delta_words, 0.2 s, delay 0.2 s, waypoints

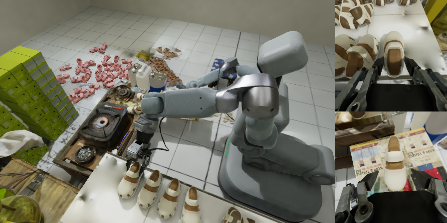R 35 1096 1002, -48 85 23, 46 1 89, 93. L -140 713 264, -29 73 -62, -91 -1 42, 53. Camera 1093, 0 77 64, 100 0 0

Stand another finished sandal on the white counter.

R left 3 down 9 away 2 tipaway 0 close 40 L right 2 down 9 tipaway 0 open 15
